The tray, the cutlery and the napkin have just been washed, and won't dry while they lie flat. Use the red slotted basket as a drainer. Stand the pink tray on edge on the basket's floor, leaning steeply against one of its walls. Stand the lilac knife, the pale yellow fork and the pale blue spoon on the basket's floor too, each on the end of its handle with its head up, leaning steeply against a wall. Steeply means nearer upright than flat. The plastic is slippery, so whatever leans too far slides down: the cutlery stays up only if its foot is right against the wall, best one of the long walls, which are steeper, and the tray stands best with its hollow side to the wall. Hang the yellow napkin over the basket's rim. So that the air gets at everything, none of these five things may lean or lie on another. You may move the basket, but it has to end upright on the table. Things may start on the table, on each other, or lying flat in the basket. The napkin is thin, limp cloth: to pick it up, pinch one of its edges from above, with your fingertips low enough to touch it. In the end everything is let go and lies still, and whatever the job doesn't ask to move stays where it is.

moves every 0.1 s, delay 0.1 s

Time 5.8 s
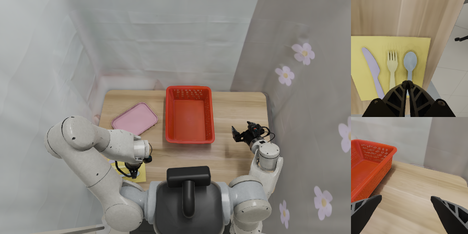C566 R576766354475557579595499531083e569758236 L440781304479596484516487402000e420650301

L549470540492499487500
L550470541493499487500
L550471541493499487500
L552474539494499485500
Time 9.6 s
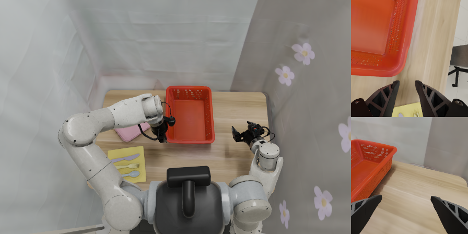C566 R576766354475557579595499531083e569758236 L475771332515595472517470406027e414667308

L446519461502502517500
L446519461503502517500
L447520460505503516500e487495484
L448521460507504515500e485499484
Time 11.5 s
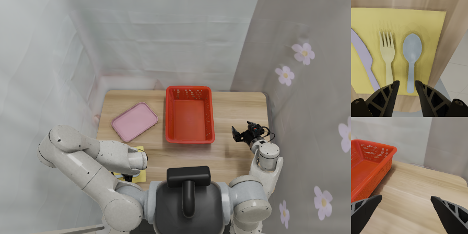C566 R576766354475557579595499531083e569758236 L427794298466594495515501401027e406668301

L499523496e517512524
L497516498
L498511498
L500505500e511500510
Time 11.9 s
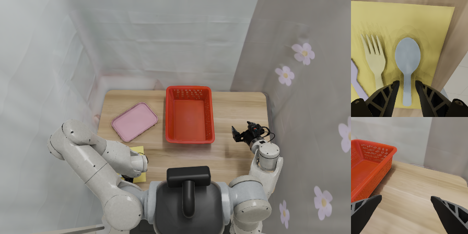C566 R576766354475557579595499531083e569758236 L427800297466594495515500401027e409673306

Le511497508
hold
hold
hold
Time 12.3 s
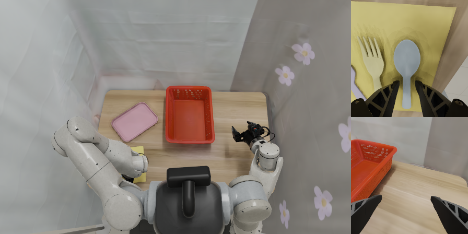C566 R576766354475557579595499531083e569758236 L427801297467594495515500401027e412673308

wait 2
L500501500500501500495
L500502500500501500495
L499502500e512497508
Le512496508
hold
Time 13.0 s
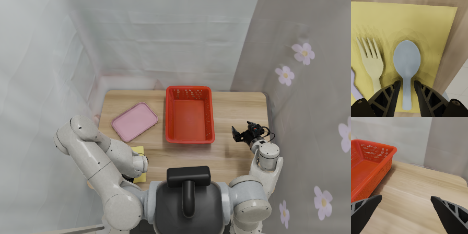C566 R576766354475557579595499531083e569758236 L427802297467594495515500401023e414672310

hold
hold
L500500500500500500477
L500500500500500500477
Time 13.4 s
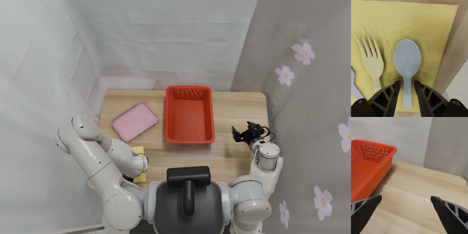C566 R576766354475557579595499531083e569758236 L427802297467594495515500401017e414672310

L500500500500500500484
L500500500500500500484
L500500500500500500484
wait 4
L501494501
L503487502
L504484502e516478501
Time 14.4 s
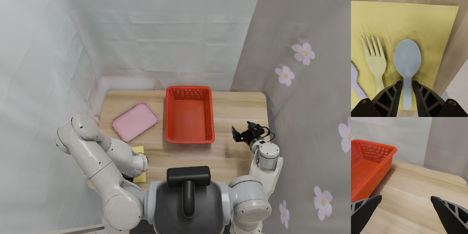C566 R576766354475557579595499531083e569758236 L427800297466594495515500401017e415670310

L504485502e520477502
L502489502
L501493500
L501496499e508493501
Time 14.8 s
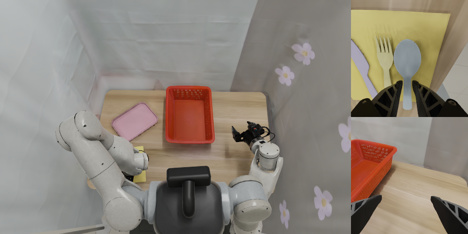C566 R576766354475557579595499531083e569758236 L428795299466594495515500401017e420663310

L500499498e508496503
L500500498
hold
hold
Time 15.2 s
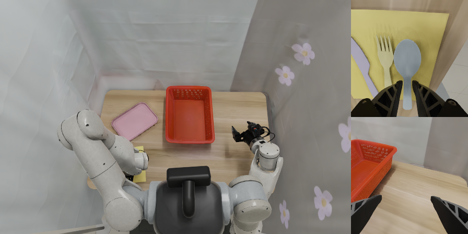C566 R576766354475557579595499531083e569758236 L428794298466594495515500401017e422660310

hold
L508494504499500499490
L515489509498500497490
L528480520497500494490
L537472528496500492490e516468485
L543468536498501490490e516469484
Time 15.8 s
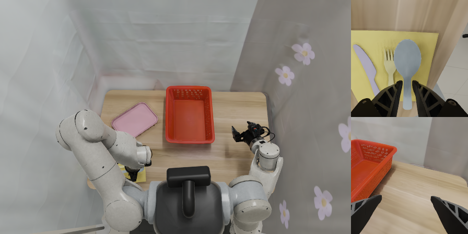C566 R576766354475557579595499531083e569758236 L437788302473596489515493401017e424655307

L544467537498500490490
L545468537497500489490
L547470537498500488490
L547471537499500487490
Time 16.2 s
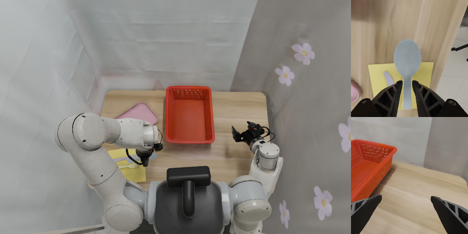C566 R576766354475557579595499531083e569758236 L456775316488598484514485402017e429646302

L548472536499500486490
L549474537500500484490e492509505
L551477536500500483490e489515509
L551480536501500482490
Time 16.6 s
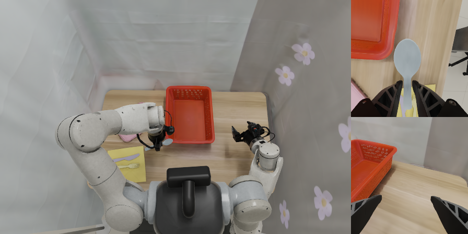C566 R576766354475557579595499531083e569758236 L479763331512597482509480402017e429647303

L552481536502500481490
L553485536503499478490
L554488536504499477490e488531517
L553492536506498475490e486538518
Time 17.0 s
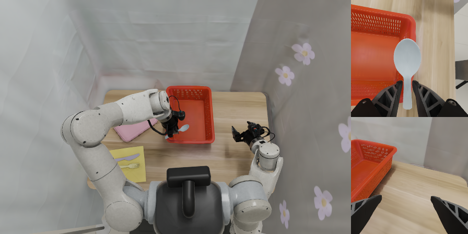C566 R576766354475557579595499531083e569758236 L499757344538591485503483402017e427654308

L554494536507498473490
L551500533507498473490
L550504532509498473490
L536506522506498480490e497543513
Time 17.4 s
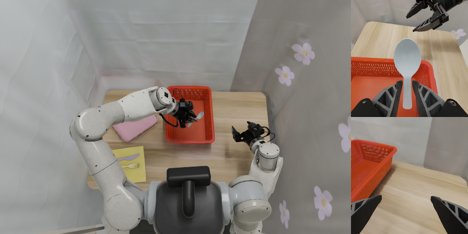C566 R576766354475557579595499531083e569758236 L524755360574567497500496400017e424671316

L524505514504498486490e498535508
L513501511503498491490
L507502506502499495490
L504500504
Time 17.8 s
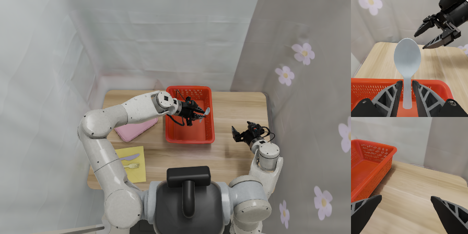C566 R576766354475557579595499531083e569758236 L532756365583555502502500400017e424681319

L501502501
hold
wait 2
L501508501
L503516501
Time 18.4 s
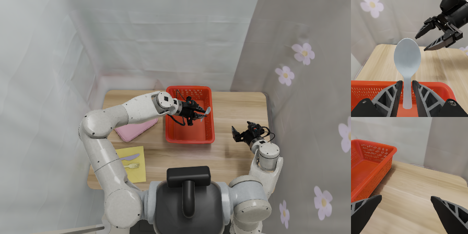C566 R576766354475557579595499531083e569758236 L532756365584555502502501400017e425683319

L507531500499500499490
L509541500
L508544499499500499490
L508541501e510537504
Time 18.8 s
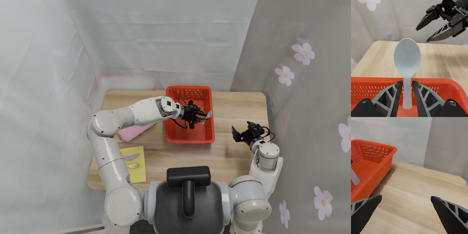C566 R576766354475557579595499531083e569758236 L536771365585553501501500400017e430692322

L508531502500500498490e507532501
L509519501
L506510501
L503507501
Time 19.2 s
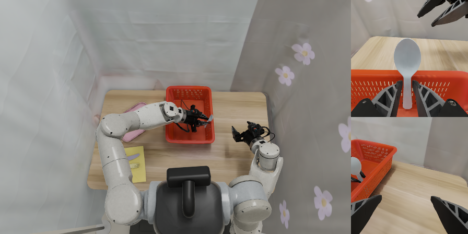C566 R576766354475557579595499531083e569758236 L539780365586551501501500400017e433701323

L500504501
hold
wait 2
L499501500500499499514
L499501500500499499512
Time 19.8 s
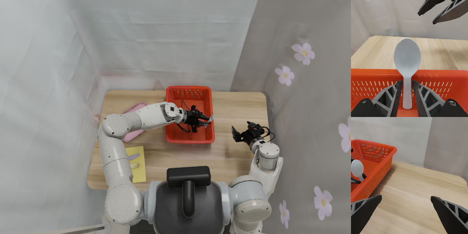C566 R576766354475557579595499531083e569758236 L540781365586551502502500400018e434702323

L499501500500500500509
hold
hold
hold
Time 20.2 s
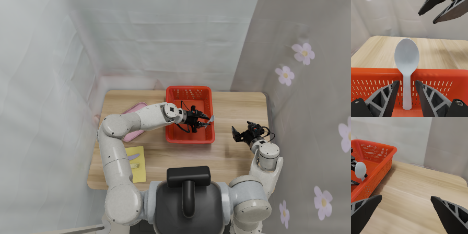C566 R576766354475557579595499531083e569758236 L539781365586551502502500400027e432701323

L492494499
L483488499
L466483492500499508500
L455482483500499516500
L450481475500499521500
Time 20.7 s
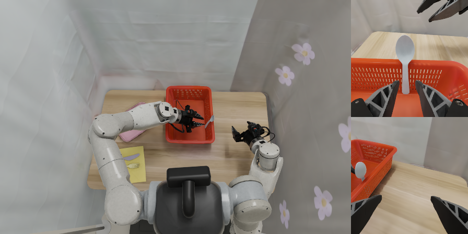C566 R576766354475557579595499531083e569758236 L529777363581558503503500400027e425695320

L447485469500499525500e466464477
L446486467500499526500e470471475
L448485467500498525500
L447489468500499525500
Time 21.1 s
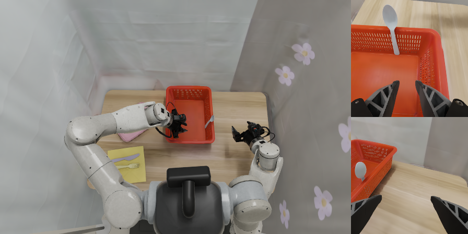C566 R576766354475557579595499531083e569758236 L502771350550587505507501400027e412678310

L445495468499499524500
L444501468499499522500e485488481
L444505469499500520500e485492482
L446509468498500519500
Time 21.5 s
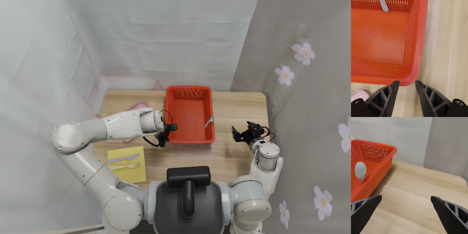C566 R576766354475557579595499531083e569758236 L478772337518598503508502400027e407669302

L446511469499500518500
L446515470499500517500
L446517470498500516500
L447519471498500515500e498492492
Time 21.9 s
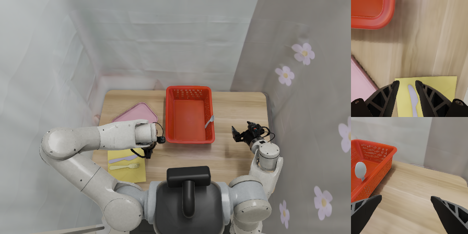C566 R576766354475557579595499531083e569758236 L458777326495600502508502400027e404667297

L447521471498500514500e500492495
L448521471498500513500
L450522473498500513500
L464517479498500509500e503501504
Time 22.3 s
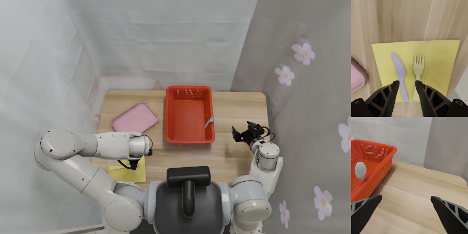C566 R576766354475557579595499531083e569758236 L432787314472596500507502400027e403666296

L477512484498500505500e508496507
L486506493499500503500
L492503495499500502500
L497501499
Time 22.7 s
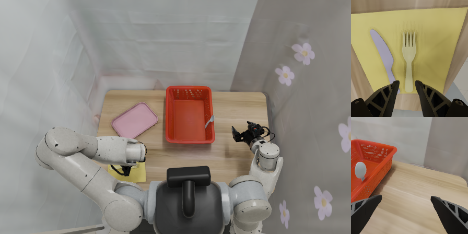C566 R576766354475557579595499531083e569758236 L426790309467594497507500400027e404666297

Le507496505
Le507496505
hold
hold
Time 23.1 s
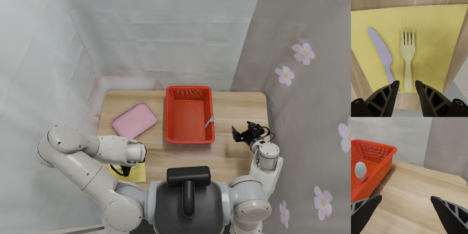C566 R576766354475557579595499531083e569758236 L425790309466594497507499400027e405666298

hold
L499510500501499500494
L497520499501499500494
L497525496e508516518
L499524498499499500500e514513521
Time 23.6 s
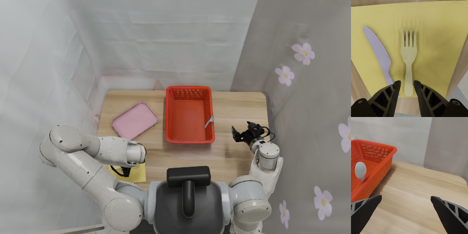C566 R576766354475557579595499531083e569758236 L425795309466594498508501400022e405669300

L498517499
L500511499
L501505500e509500508
L501502499e509497507
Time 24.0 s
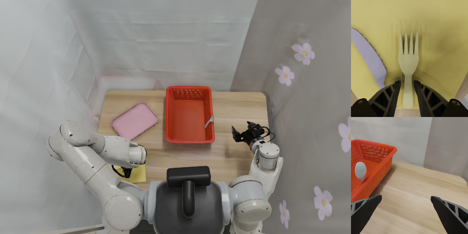C566 R576766354475557579595499531083e569758236 L425802308466594497508500400022e408673305

hold
hold
hold
L500500500500500500478
